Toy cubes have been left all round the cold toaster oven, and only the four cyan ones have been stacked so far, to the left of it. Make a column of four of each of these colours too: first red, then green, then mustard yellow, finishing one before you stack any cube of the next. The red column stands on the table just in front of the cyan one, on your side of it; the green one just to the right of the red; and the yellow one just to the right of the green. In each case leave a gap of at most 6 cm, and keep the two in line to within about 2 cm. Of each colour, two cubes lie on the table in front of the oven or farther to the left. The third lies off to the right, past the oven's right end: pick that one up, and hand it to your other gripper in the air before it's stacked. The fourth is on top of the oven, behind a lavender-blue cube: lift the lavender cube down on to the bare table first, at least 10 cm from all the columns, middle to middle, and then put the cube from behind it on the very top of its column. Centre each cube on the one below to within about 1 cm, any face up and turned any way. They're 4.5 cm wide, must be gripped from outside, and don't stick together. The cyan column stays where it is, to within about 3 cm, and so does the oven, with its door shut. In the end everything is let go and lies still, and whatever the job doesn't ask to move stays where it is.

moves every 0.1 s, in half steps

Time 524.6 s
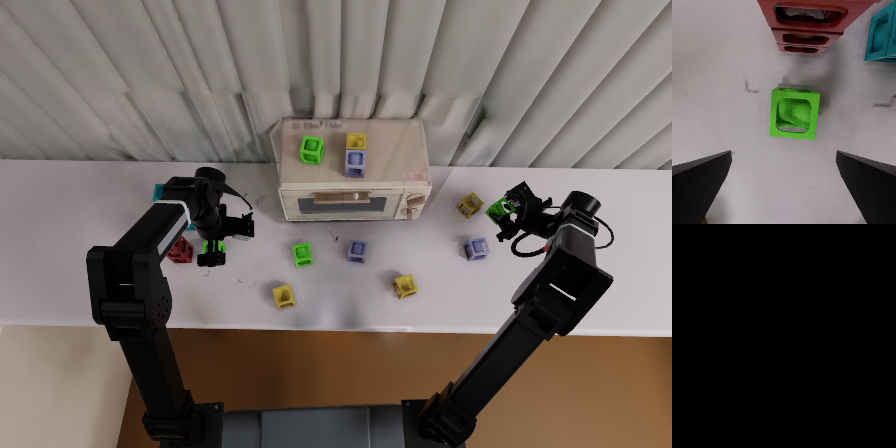C566 R604724357460568562417503444045 L426723332492599493488506599084

R435484474514488499490 L539490484491484473500
R433484474514486499490 L537486488491486473500
R431484474514486499490 L537486486491486473500
R431482474514486499490 L537484488491484473500
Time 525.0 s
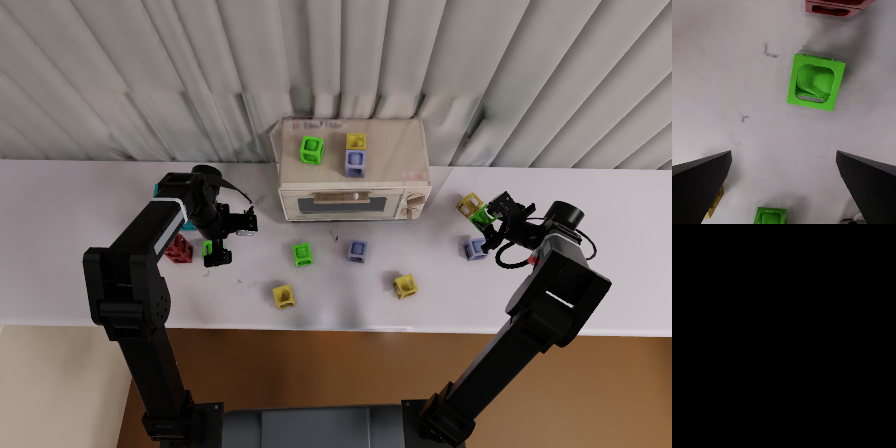C566 R593722352457564563421507439045 L432721331507599489482512598084

R431484474514486499490 L539484486491484473500
R431484474514486499490 L539484488491484473500
R429484476516486499490 L539484488491486473500
R429482476516486499490 L537482488491486473500
